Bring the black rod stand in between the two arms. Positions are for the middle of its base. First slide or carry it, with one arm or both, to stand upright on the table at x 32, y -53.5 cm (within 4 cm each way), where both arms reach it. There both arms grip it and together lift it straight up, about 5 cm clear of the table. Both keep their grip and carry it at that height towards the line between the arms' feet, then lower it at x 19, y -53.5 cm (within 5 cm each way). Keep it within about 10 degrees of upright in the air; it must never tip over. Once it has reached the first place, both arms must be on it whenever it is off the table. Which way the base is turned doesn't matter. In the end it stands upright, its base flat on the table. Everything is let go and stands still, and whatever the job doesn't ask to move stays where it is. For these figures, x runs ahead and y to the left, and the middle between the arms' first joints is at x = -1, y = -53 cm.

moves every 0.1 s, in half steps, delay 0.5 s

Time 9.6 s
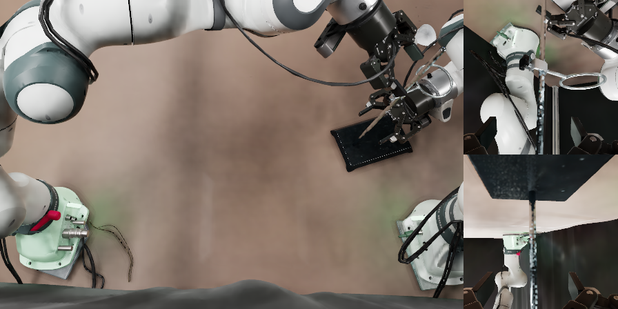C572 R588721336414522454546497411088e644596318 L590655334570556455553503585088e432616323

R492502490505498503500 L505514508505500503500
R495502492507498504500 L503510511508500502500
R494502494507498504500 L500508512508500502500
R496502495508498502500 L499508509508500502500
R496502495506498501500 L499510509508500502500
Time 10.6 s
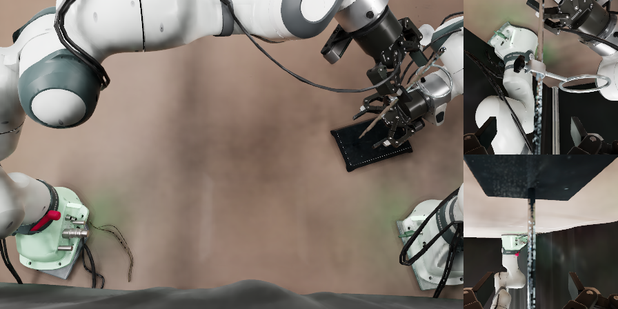C572 R584723333414523454547499412088e642596318 L593658333569557456553502585088e435620323

hold
hold
hold
R498496499
R498496499
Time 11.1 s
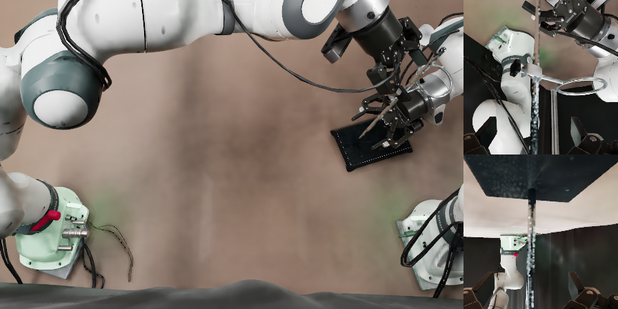C572 R584723333414523454547500412088e642596318 L593659334569558457553501585088e435620323

R498496499500500500460 L498498499500500500460
R498496499500500500460 L498498499500500500460
R498496499500500500460 L498498499500500500460
R500496500500500500460 L498500499500500500460
R500496500500500500460 L498498499500500500460
R500498500500500500460 L498498499500500500460
R500498500498500499468 L498500499500500500471
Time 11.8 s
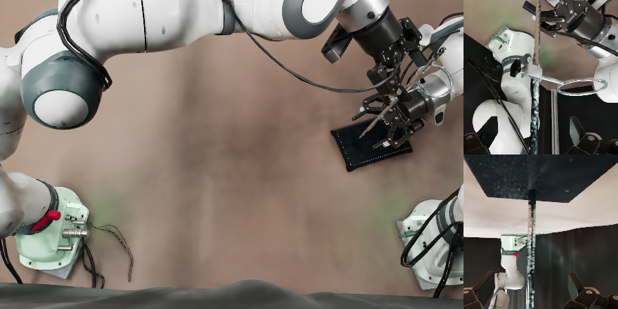C572 R584723333414523454547500412072e642596318 L593659334569558457553501585070e435620323

R500500500497500501482 L498500499500500500486
R500500500497500501490 L498500499500500500490
R500500500497500501490 L498500499500500500490
R500500500497500501490 L498500499500500500490
hold
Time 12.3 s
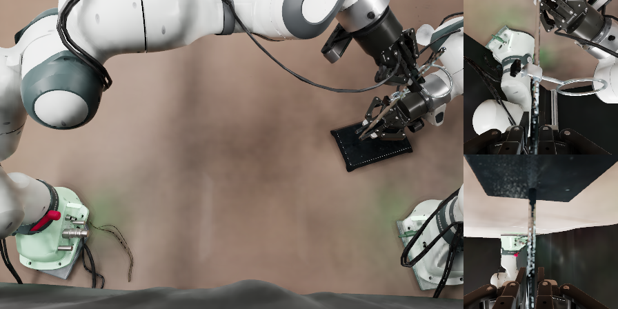C572 R584723333414523454547501412010e642595318 L593659334569558457553501585010e435620323

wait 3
R500482500 L498482499
R500466500 L498466499
R501444498 L498444499
R501424498 L497424498
R494420501 L491420499
R492424502504500498490 L485422498
R478442505 L469440500504502498490
R464458509 L456456503
R439470514503502499490 L434470511501504498490
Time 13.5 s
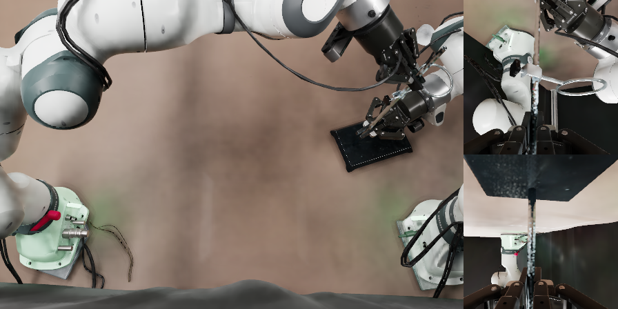C572 R584720333414522454547499412010e642594316 L593656334569558456553502585010e435620323

R422480520 L414480518
R407486525503504499490 L398484522500506496490
R402486529504504498490 L389484521502508497490
R417486529 L399484515503508495490
R417484531503502499490 L399484515503506495490
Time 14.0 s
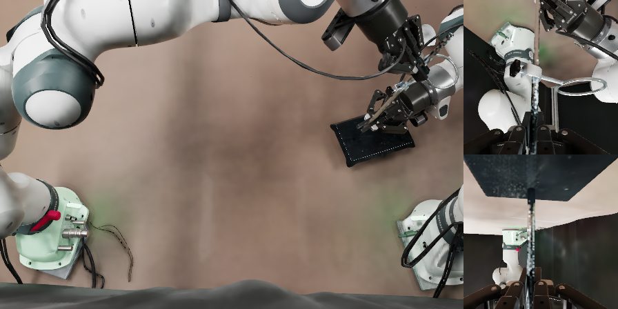C572 R580713334414523455546500411010e640591309 L590649334568559457553501585010e432615322

R416486538 L397484519503506495490
R426488537 L408486516503506495490
R418488539503502502490 L401488519503506495490
R411490542 L399490520503506495490
R420492538502502504490 L407490518503506495490
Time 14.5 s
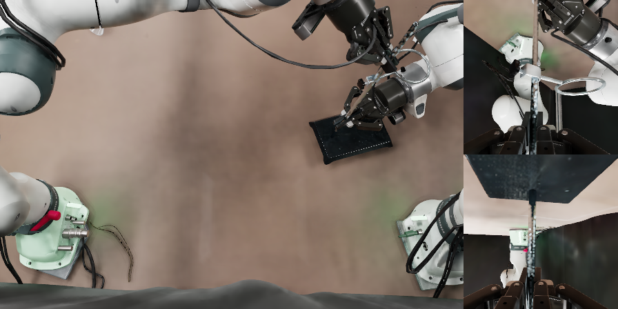C572 R564712337413524458543499410010e636591308 L574648339567559454555502583010e421606323

R414490541501502506490 L401490519502506497490
R408490542501502506490 L399490520502506497490
R418490539501502506490 L407490518503506495490
R411490542501502506490 L401490519503506495490
R407490544503502507490 L396488521503506495490
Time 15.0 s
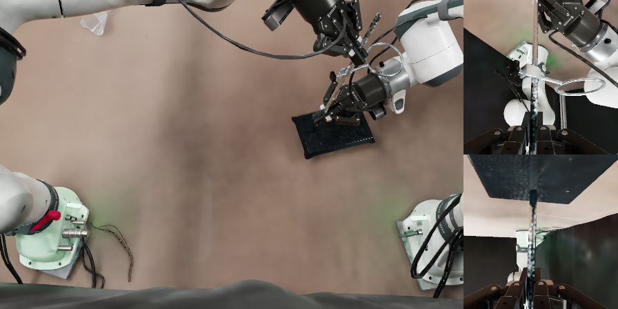C572 R550712341412526460541499409010e632592309 L560648343566559453558502582010e411598320

R417490540503502507490 L407488518503506495490
R411488542501502506490 L401488519503506495490
R407488544501502506490 L396488521503506495490
R416488542501502506490 L407486518503506495490
R410486543503504507490 L401486519503506495490
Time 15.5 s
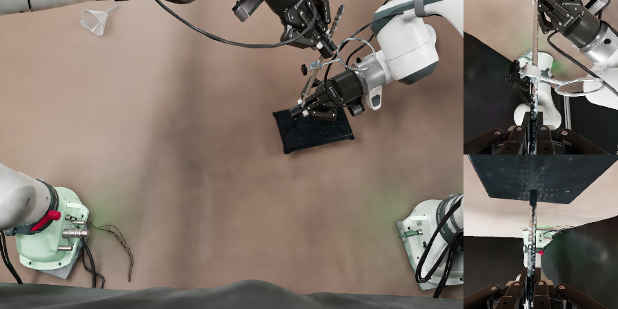C572 R536712345411526463538499408010e627594313 L546648347564559451560502580010e403593316

R405486545503504507490 L399484520503506495490
R414486541503504507490 L407484518501504494490
R407486544503504507490 L403484520501504494490
R403486546503504507490 L398484522502504492490
R414486544503504507490 L411484518502504492490
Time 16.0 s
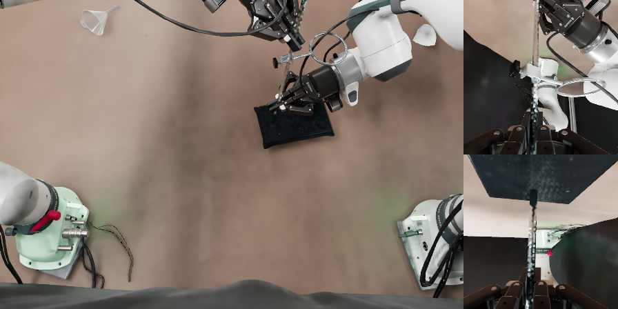C572 R522713350410526464536498407010e622597316 L531648351562559449562502578010e397590312

R414484544503502507490 L411484518502504492490
R414484544503504507490 L411484518502504492490
R420488542503504507490 L418488515502504492490
R424492540503504507490 L423492514502504492490
R440504533503502507490 L441504508501502494490
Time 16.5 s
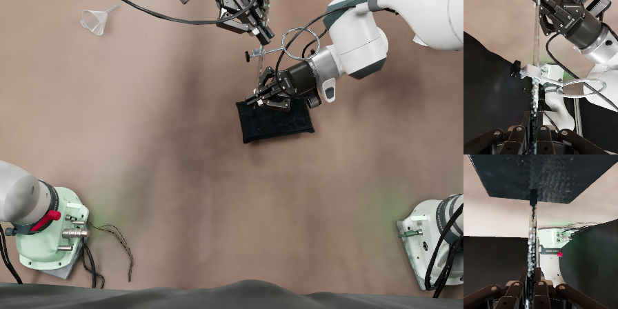C572 R508713354409526467534498406010e617601320 L516648355560559447565502576010e392587308

R453516530505502508490 L455514505503502495490
R467524527505502508490 L469524500503500495490
R477528526505502508490 L478528498504502493490
R482518526505502508490 L484516499504500493490
R483514527506502509490 L488512500504500493490
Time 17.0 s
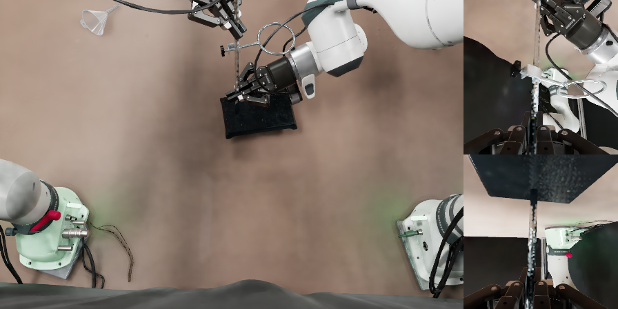C572 R496714357409527468532498405010e612606324 L503650359559559445566502575010e390586305

R484510530506502509490 L492508502502500492490
R485502528507502507490 L492502502502500492490
R485502528507502507490 L493500503502500492490
R488502528507502507490 L496500502502500492490
R488500528507502507490 L496500502502500492490
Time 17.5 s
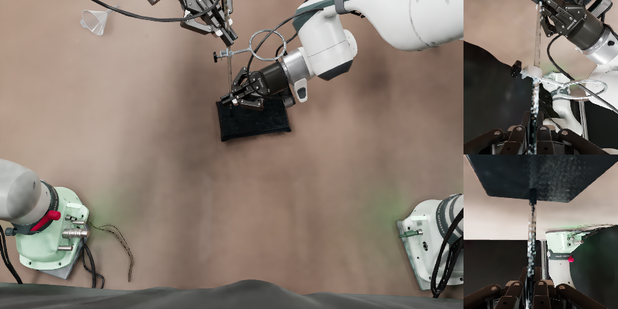C572 R494721357409526468533497406010e610610328 L501656359559559445567503575010e389586305

R488504528507502507490 L496502502502500492490
R488506528507502507490 L496506502502500492490
R488510528507502507490 L496508502502500492490
R488512528507502507490 L496510502502500492490
R488514528507502507490 L496512502502500492490
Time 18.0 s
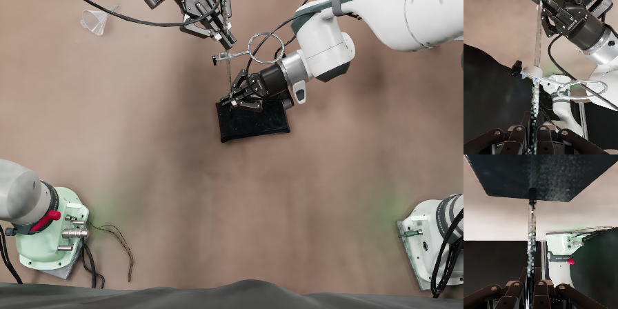C572 R494722357409526468533497406010e609611329 L501658358559559445567503575010e389586305

R488516528507502507490 L496514502502500492490
R488518528507502507490 L496516502502500492490
R488518528507502507490 L496516502502500492490
R488518528507502507490 L495516504502500492490
R488518528507502507490 L495516504502500492490
R488518528507504507490 L495516504504500493490
R489516526506504506490 L494516506503500495490
R492516521 L494514506
R500500500500500500490 L500500500500500500490
hold
R502500497
R502500497
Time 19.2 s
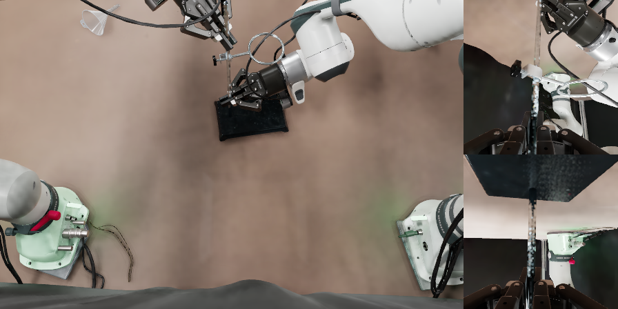C572 R493723358408524468533499405010e609612330 L501658358560558445567502575010e389586305

R502500497
R502482497 L500482500
R502466497 L500466500
R502444497 L500442500
R502420497 L500420500
R503406495 L500406500
R505398491 L499396497
R508412486 L501412494
R513432482 L502432492
R516452477496498495490 L504450490
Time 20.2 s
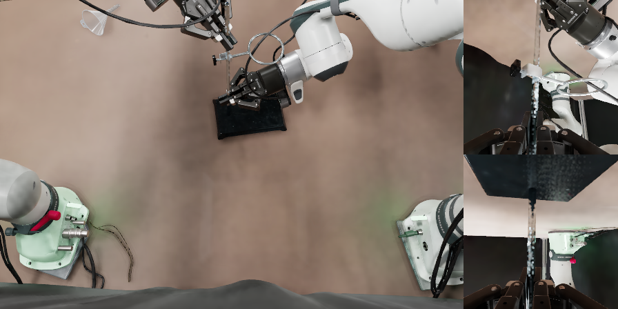C572 R492722360408524469532501405010e609612330 L501658358560558445567501575010e389586305

R517462475494498494490 L502460492
R517466475494498494490 L502464492
R517466475494498494490 L502464492
R518466478496498495490 L502464492
R518470485 L502470497
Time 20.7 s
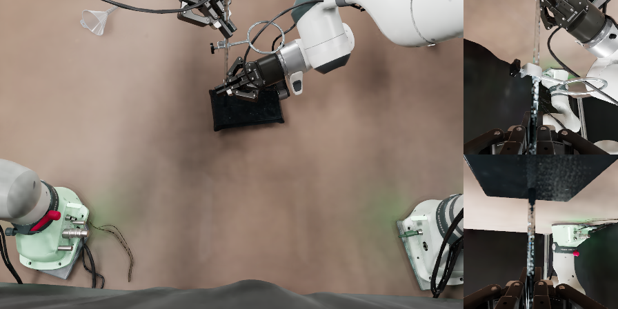C572 R491713362408523470532502405010e610609327 L501649359560559446566501575010e388586303

R516478493 L503478499
R510490499 L500488500
R506500501
R501506503 L497506501
R496508502 L496508502
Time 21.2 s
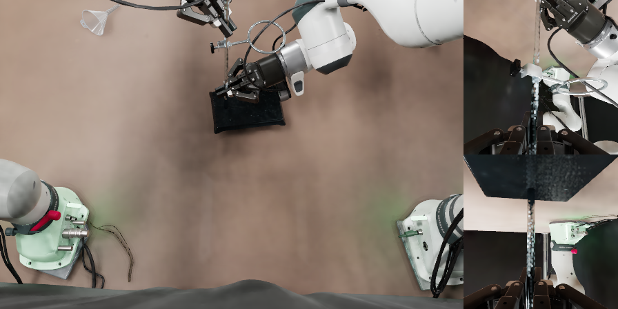C572 R491710359408523469532499405010e611607325 L501646358560558445567502574010e388586303

R496508502 L496508502
R494506501 L496506502
R493506503 L498506503
R493506503 L498506503
R493504503 L498504503
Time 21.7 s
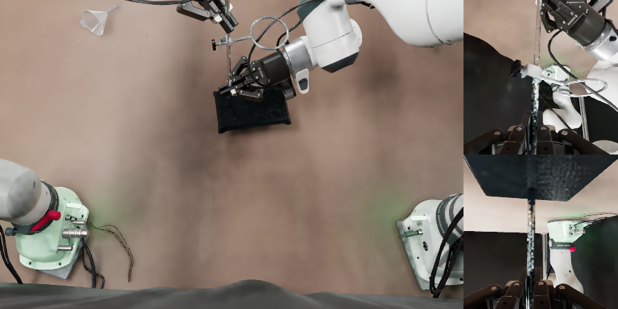C572 R493708358408524469532498405010e613604322 L501644358560558445567502574010e388586303

R492504505 L498504503
R492502505
R494500506
R494500506
R495498504
R495498504
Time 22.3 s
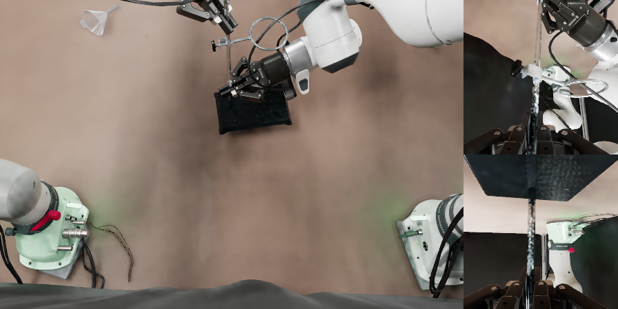C572 R494709358409525468533498405010e613605323 L501644358560558445567502574010e388586303

R496498502
L504498498
L504498498
L504498498
L504498498
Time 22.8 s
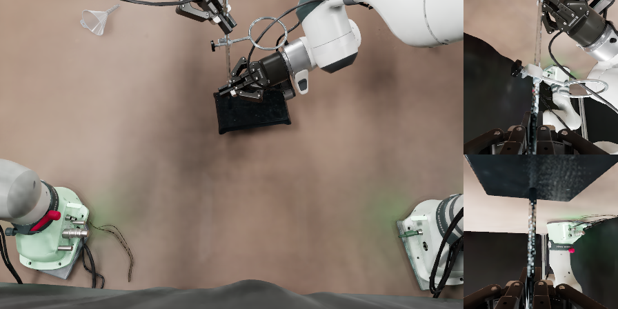C572 R493709359408524468533499405010e612605323 L501645358560558445566502575010e388585302

L504500498
R498500492 L504500490
R498500485 L502500485
R497500467 L499500467
R495500450 L500500451
R496500434 L499500433
R499498422 L499498422
R502498417 L499496417
R505494416500506496490 L500494416
R509492416500506496490 L500490416499498494490
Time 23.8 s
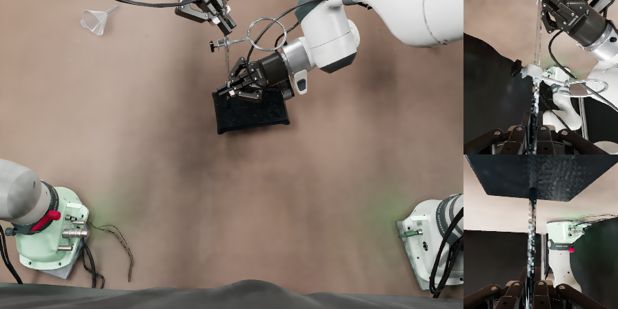C572 R492709356409524467534500406010e612605323 L500645355559559445567502574010e387585299

R511490417501506494490 L502488417500498493490
R514494424501506494490 L502492424500498493490
R514500431501508494490 L502498431500498493490
R516514447501508494490 L505512447499498494490
R517528461501508494490 L507526462499500494490
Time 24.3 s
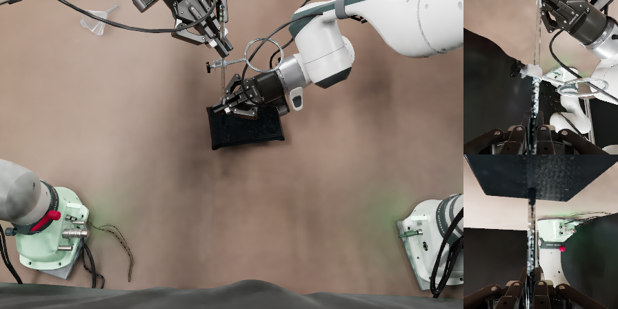C572 R489710344409522465535500406010e611604321 L499646343558560445567503574010e385584289

R518536478500508496490 L508534479499498494490
R516542489500508496490 L508540491
R512532496499506497490 L506532499
R508530498498506499490 L506530501
R507528500 L505528503
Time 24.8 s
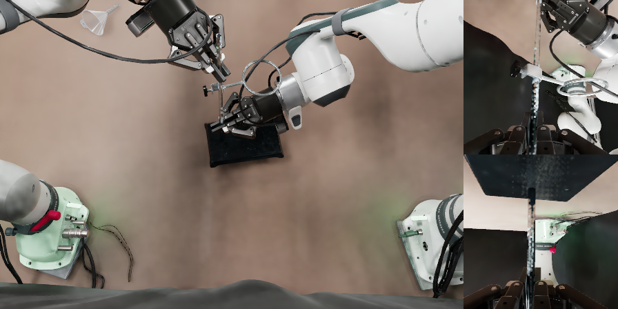C572 R488712332409523465535500407010e610602318 L498648331558560445567502574010e383584280

R503520502500506500490 L505520503
R502518504 L506518501
R502518504 L508516502
R502518504 L508516502
R502518504 L508516502
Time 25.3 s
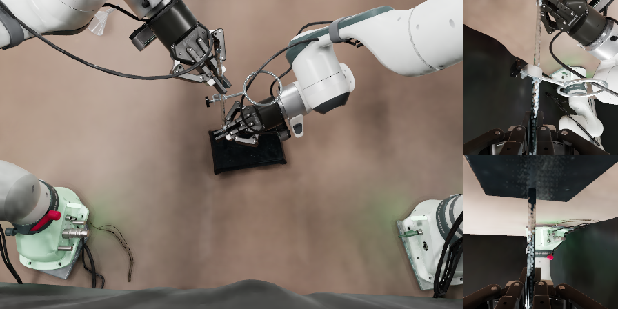C572 R490718330409524466535499406010e609604319 L498654330559560446567501575010e382584278

R503516502 L509516501
R503516502 L509514501
R503514502 L511514502495502497490
R503514502 L511512502495502497490
R503512502 L511512502495502497490
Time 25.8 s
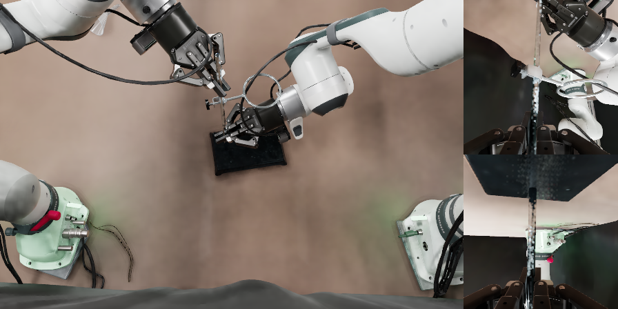C572 R490721331409524466535500406010e608606321 L497657330560560447566501575010e383584278

R503512502 L511512502495502497490
R503512502 L511510502495502497490
R503512502 L511510502495502497490
R503512502 L511510502495502497490
R503512502 L511510502495502497490
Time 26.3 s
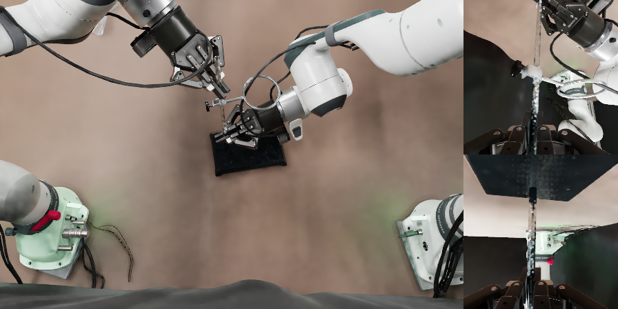C572 R490723331409524466535500406010e607607322 L497658330560560447566500575010e383584278

R503512502 L511510502
R504512500 L509510501
R503510499 L506510501
R504510498 L504510500
R504510498 L501510498
R505510496 L498508499
R505510496 L498508499
R505510496 L498508499
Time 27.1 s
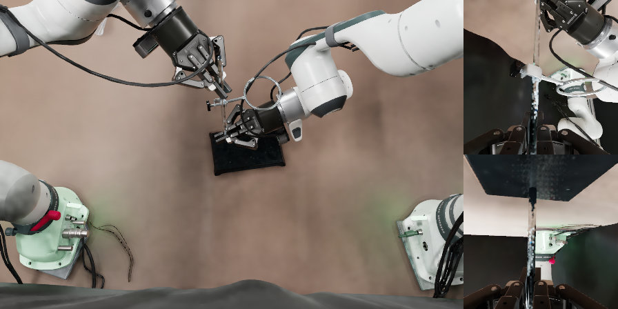C572 R490723331408523468533500406010e607607322 L499658330561558445566501575010e383584280

R505510496 L498508499
R505510496 L498508499
R505510496 L498508499
R505510496 L498508499
R505510496 L498508499
R505510496500500496540 L497508498501500503540
R507510497500500496540 L496508500501500503540
R516506501500500496540 L490500505501500503540
R525500501499500497540 L484492511503500502540
R550488510499500497540 L466468528503500502540
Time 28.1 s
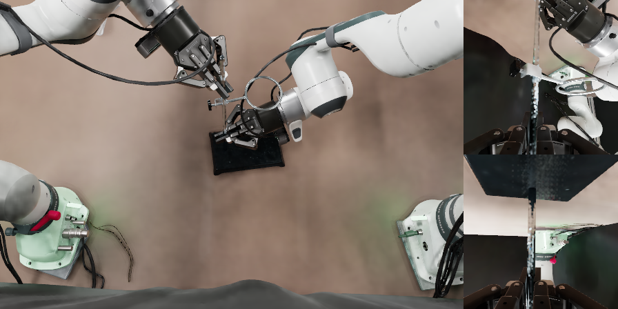C572 R490723331408523468533500406010e607607322 L499658331561557445567501575010e384584281

R569478517500498500540 L451452542503500502540
R571470515500498500532 L447448540503502502530
R576458514501496503521 L446444538503502502518
R574456506501492503509 L451448531503502502506
R571456499502490501500 L455452524
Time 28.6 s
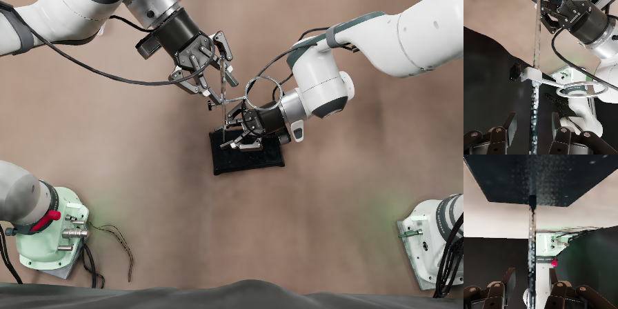C572 R492725332408525469532499405056e607607322 L498660331561557444566502575058e384584282

R564460495502490501500 L460456520
R555464491500490500500 L463460515504500505500
R547466489497490501500 L468464511504500505500
R542468488497490501500 L470468507504500505500
R541470487497492501500 L469468504504500505500
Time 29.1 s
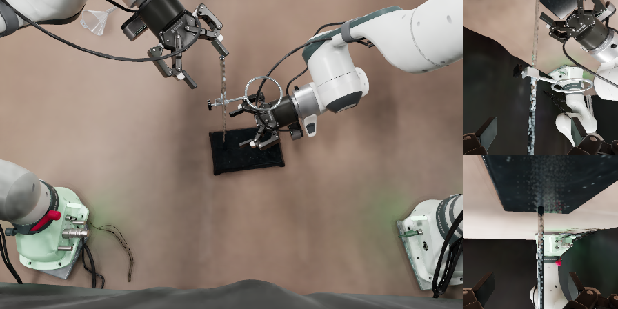C572 R502724338407525472529500404088e611604321 L491653340561556444566502575088e383584283

R540470489498492499500 L469468504504500505500
R540470489498492499500 L468468506504500505500
R538468488498490499500 L469470504504500505500
R533470485497490501500 L472474499503500507500
R528472485496490500500 L476476497503500507500
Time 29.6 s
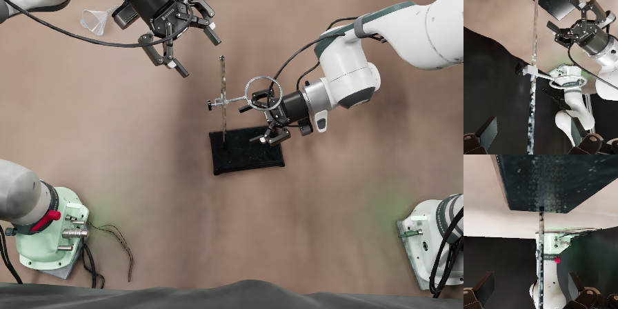C572 R507722340407524472529501404088e614602320 L489650342562556444567501575088e382584284

R524474484496492500500 L480478495503500507500
R522476483496492500500 L480480495503500507500
R522476483496492500500 L480480495503500507500
R521474485496492500500 L480480495503500507500
R520478486497492498500 L483480494
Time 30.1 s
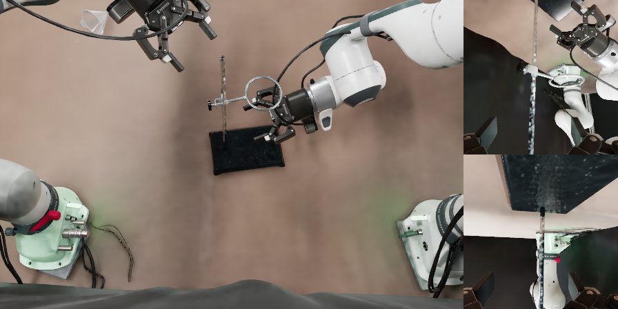C572 R509721340407524472529501404088e615601319 L487648344562556444567501575088e382584284

R513482490 L487484494
R505490491 L491492495
R500496493 L496498495
R496502495 L499504497
R497506498 L501508498
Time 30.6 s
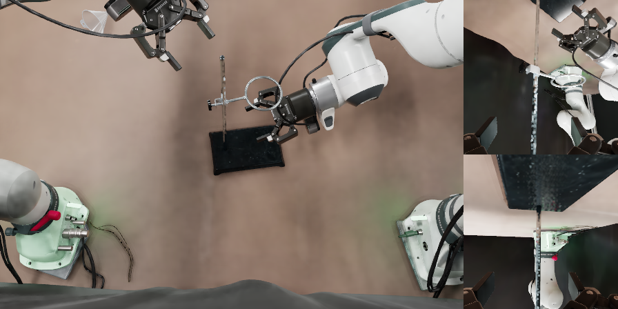C572 R511720339408524470531500405088e616600318 L485647344560557444568501574088e382584283

R496506502 L500508500
R497506505 L500506500
R497506505 L502504501
R497506505 L503502502
R498506503 L503500502
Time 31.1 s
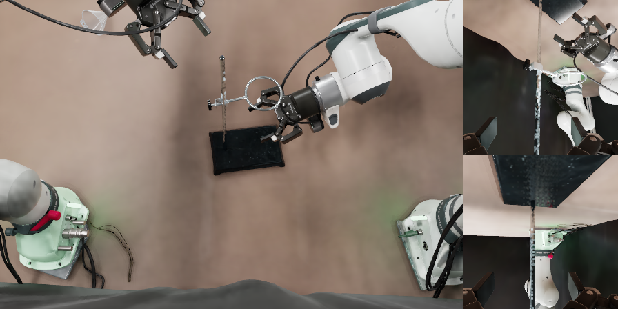C572 R512717338409524468533499406088e618598316 L484645343560559445567501574088e381584281

R496506502 L503500502
R496506502 L503500502
R496506502 L503500502
R496506502 L503500502
R496506502 L503500502
R496506502 L503500502
R495504504 L503500502
R495502504 L503500502
R495502504
R499500502
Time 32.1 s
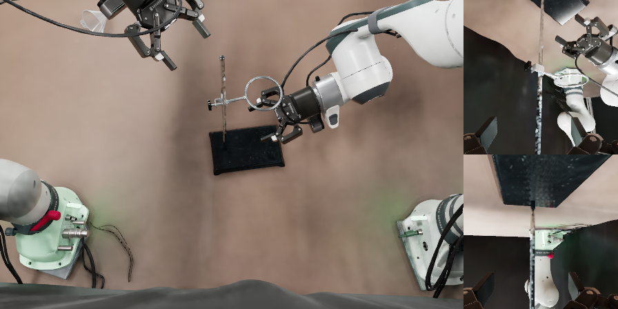C572 R513718338408524468533499406088e618598316 L484646343560559445567502575088e381584281

hold
hold
hold
hold
hold
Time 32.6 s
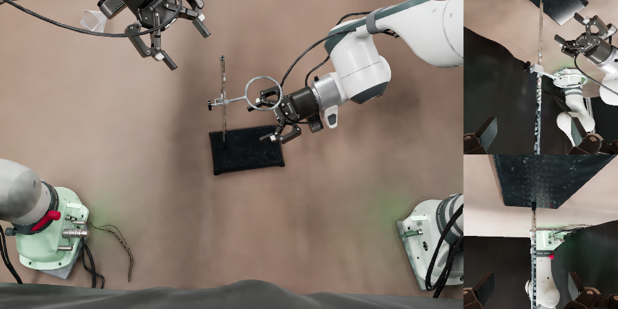C572 R512718338408524468533499406088e618599317 L484646343560559445566502575088e381584281

done
